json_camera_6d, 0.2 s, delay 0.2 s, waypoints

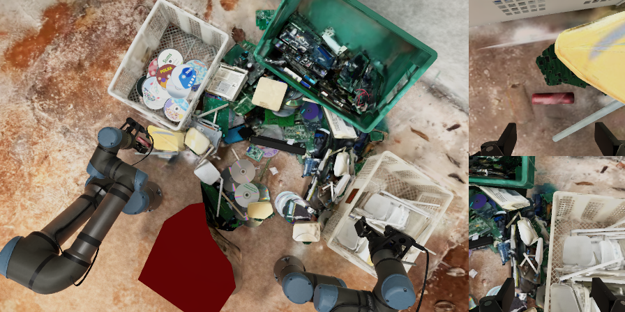R 480 235 1042, 23 -39 89, 89 46 -2, 88. L -448 -63 1396, 3 1 100, 81 59 -3, 88. Camera 1482, -1 -4 -100
{"right": {"position": [0.480, 0.235, 1.042], "rotation": [0.404, -0.798, -0.448, 0.886, 0.462, -0.024], "gripper": 0.088}, "left": {"position": [-0.448, -0.063, 1.396], "rotation": [0.590, -0.807, -0.005, 0.807, 0.590, -0.031], "gripper": 0.088}}

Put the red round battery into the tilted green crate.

{"right": {"position": [0.480, 0.235, 1.042], "rotation": [0.404, -0.798, -0.448, 0.886, 0.462, -0.024], "gripper": 0.088}, "left": {"position": [-0.446, -0.065, 1.415], "rotation": [0.588, -0.809, -0.017, 0.808, 0.588, -0.028], "gripper": 0.087}}
